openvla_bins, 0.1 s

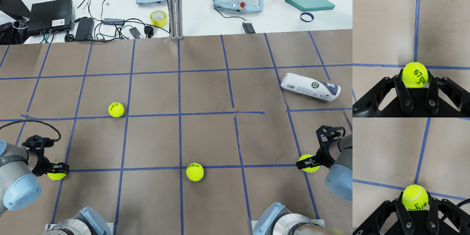R 503 179 735, 4 41 91, 98 -21 6, 66. L -466 215 760, 3 41 91, 100 -6 -1, 65. Camera 791, -4 -41 -91

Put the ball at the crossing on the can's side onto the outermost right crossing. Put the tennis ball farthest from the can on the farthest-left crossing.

127 124 119 128 127 127 254 128 124 119 128 128 128 255
